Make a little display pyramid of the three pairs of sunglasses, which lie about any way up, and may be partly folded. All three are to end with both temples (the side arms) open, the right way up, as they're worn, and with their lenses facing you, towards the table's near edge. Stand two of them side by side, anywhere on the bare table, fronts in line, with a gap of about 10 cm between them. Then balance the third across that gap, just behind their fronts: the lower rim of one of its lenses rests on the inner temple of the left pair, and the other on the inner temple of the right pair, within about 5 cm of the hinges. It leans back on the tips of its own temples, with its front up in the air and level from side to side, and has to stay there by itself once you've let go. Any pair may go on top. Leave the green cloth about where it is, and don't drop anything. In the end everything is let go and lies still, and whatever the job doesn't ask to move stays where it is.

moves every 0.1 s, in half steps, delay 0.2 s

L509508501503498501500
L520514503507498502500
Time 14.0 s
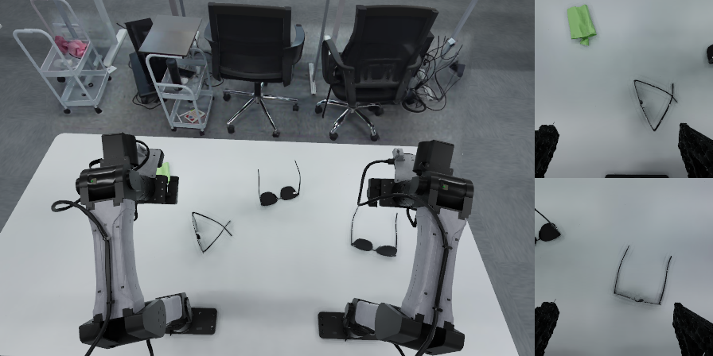C557 R581662341502587549600500496094 L434662343500589545600501498094

L543530505516494502460
L559530507526490507460
L547514510528488506464
L541508518534482504485
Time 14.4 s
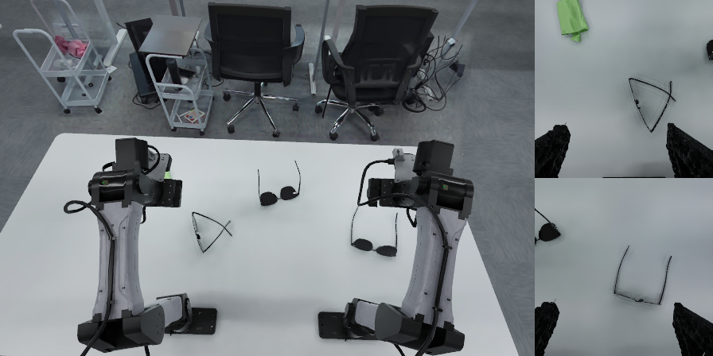C557 R581662341502587549600500496094 L440671342501590544600501495055

L541514527537478503492
L556530523540480504500
L538510522535480501500
L534502526539476500500
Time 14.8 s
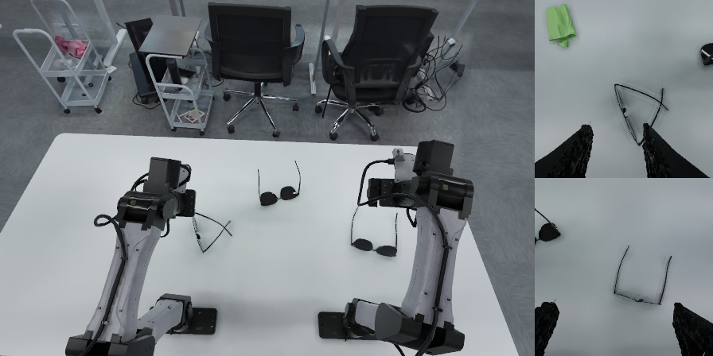C557 R581662341502587549600500496094 L451678342498585553600504497041

L538502530542474499500
L554520524543478500500
L537506522538478498500
L532500526540476497500
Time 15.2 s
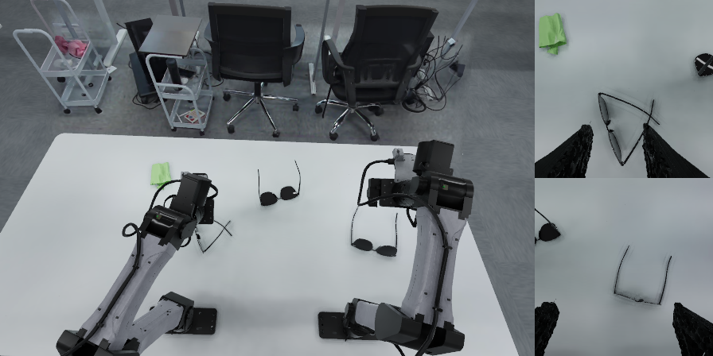C557 R581662341502587549600500496094 L458684344494579561600506501041

L539500528543474496500
L556516523543478496500
L538508522535478497500
L537510524537476496500
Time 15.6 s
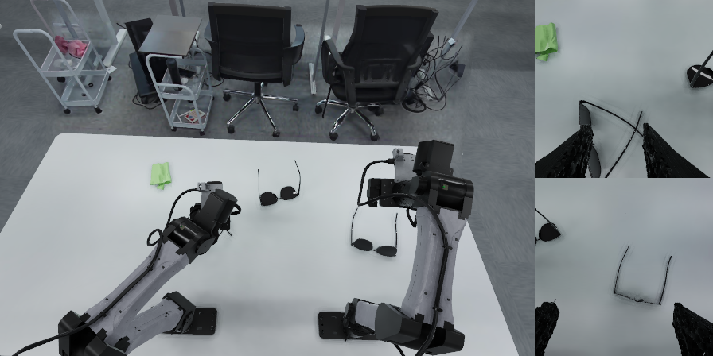C557 R581662341502587549600500496094 L467690345491570571600507506041

L544510524541476495500
L558524518542478497500
L539514517533480498500
L540506519536478494500
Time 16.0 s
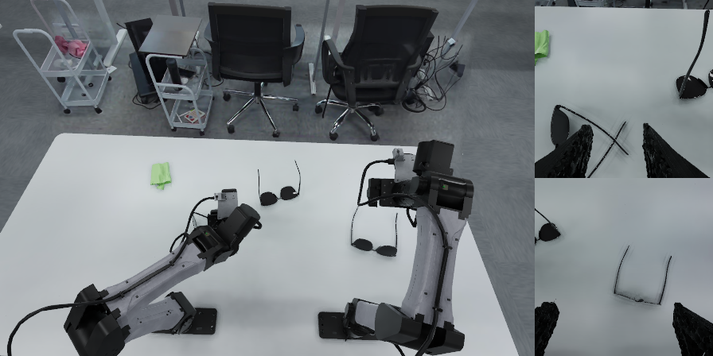C557 R581662341502587549600500496094 L477698346487560579599508511041

L543506518541478495500
L559524514542480497500
L538516509533482498500
L537510512537480496500
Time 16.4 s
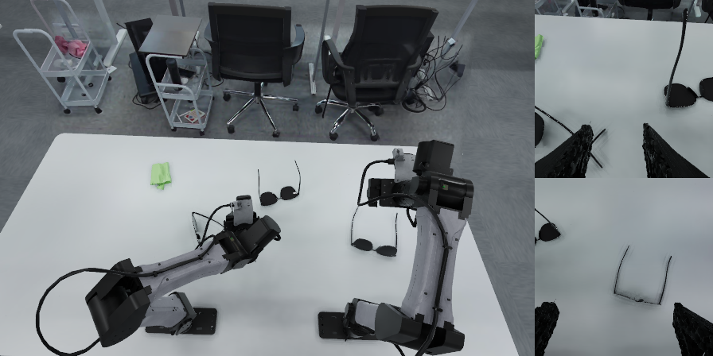C557 R581662341502587549600500496094 L485702348483551584598506517041

L543508511541480495500
L561524508542482499500
L549506509535486495500
L546492519537486490500
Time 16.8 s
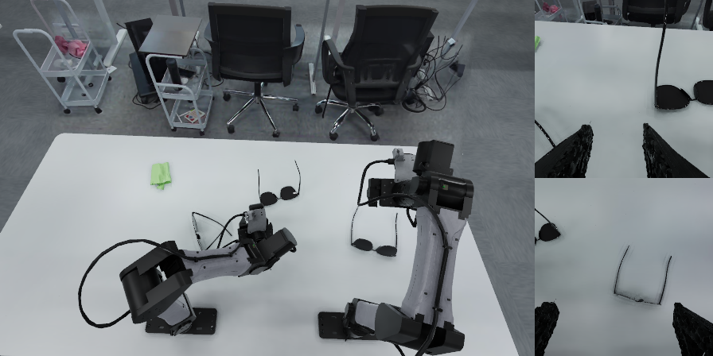C557 R581662341502587549600500496094 L494712348476539589597508522041

L542488525537486490500
L545500523535486495500
L538502515529490497500
L526494518526490496500
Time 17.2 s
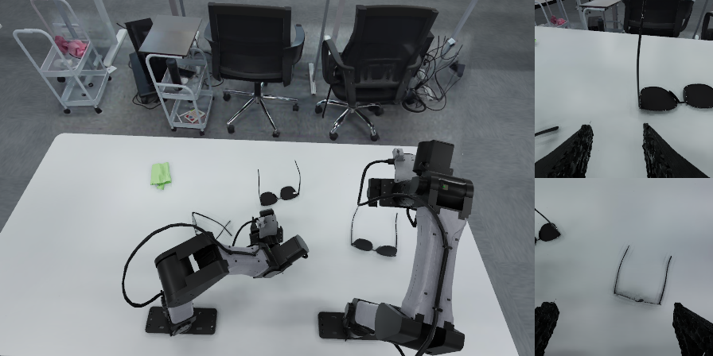C557 R581662341502587549600500496094 L500716350474530592596503527041

L519488521524492495500
L513490523519492499500
L509490522516492502500
L505490518512492504500
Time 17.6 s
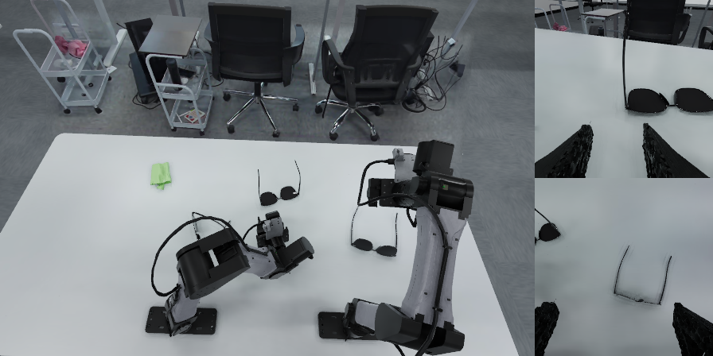C557 R581662341502587549600500496094 L504719353473524593596498528041

L497488520510492505500
L492488523508492505500
L488488524508492505500
L488492518507492508500
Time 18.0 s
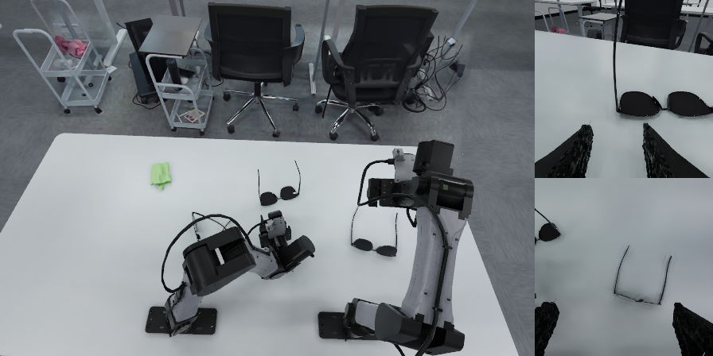C557 R581662341502587549600500496094 L506719355473520594596495528041

L487496510505494509500
L486500503504494509500
L486502501502494510500
L486504501502494510500
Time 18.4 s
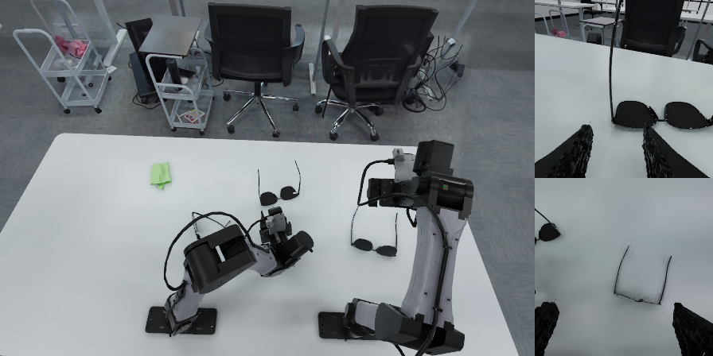C557 R581662341502587549600500496094 L506717357473518595596494528041

L483506500502494510500
L483506500502492510500
L483506500500492511500
L483506500500492511500
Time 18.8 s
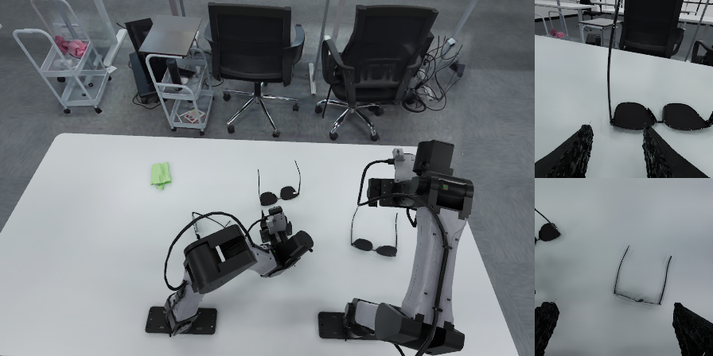C557 R581662341502587549600500496094 L506717358474518595596493528041

L483506500500492511500
L483506500500492511500
L483506500500492511500
L483506500500492511500
L483506500500492511500
L483506500500492511500
L485506499499494509500
L489502500500496506500
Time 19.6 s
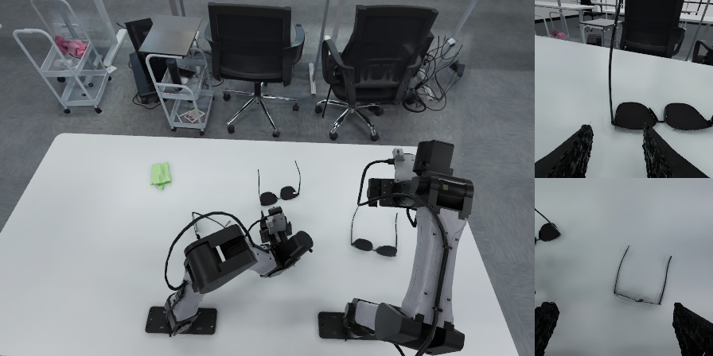C557 R581662341502587549600500496094 L505718358472518594596495529041

L496498500
hold
hold
hold
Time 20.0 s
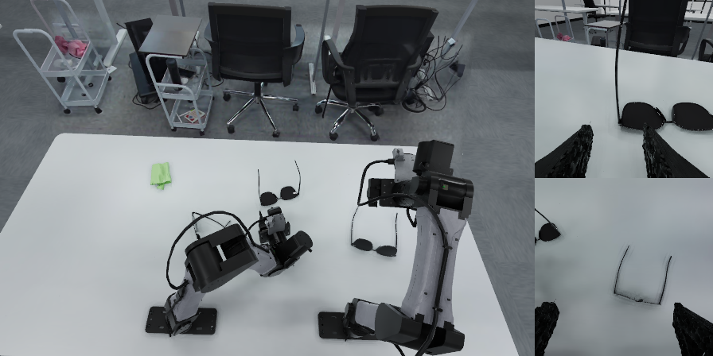C557 R581662341502587549600500496094 L504718358470517594595497530041

L494500513
L489502526
L482502543499500498500
L483502551
L494502541498506494500
